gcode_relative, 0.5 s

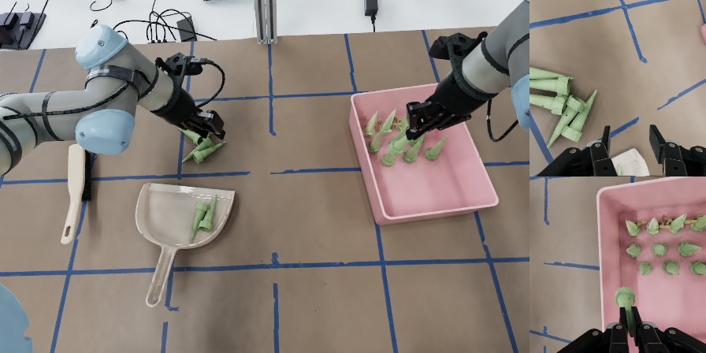R 536 -294 197, 1 26 -97, 7 -96 -26, 10. L 597 129 129, 4 -41 -91, -35 -86 37, 48. Camera 177 -14 797, 42 3 -91, -2 -100 -5

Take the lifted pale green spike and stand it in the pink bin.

T1 G91 G1 X-0.1 Y-39.9 Z-2.0 A-6.5 B0.5 C1.0 S0.0
T2 G91 G1 X28.8 Y53.7 Z-22.6 A13.5 B5.5 C47.5 S47.8
